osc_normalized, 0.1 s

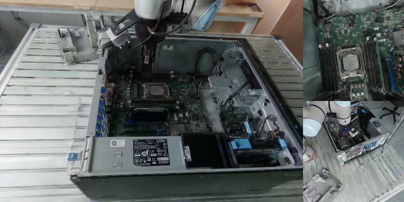R 352 -78 125, 0 0 -100, 99 -16 0, 24. Camera 753 -122 494, -62 10 -78, 6 99 8

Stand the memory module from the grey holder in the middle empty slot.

[0.006, -0.018, 0.035, 0.000, 0.000, -0.016, 0.42]
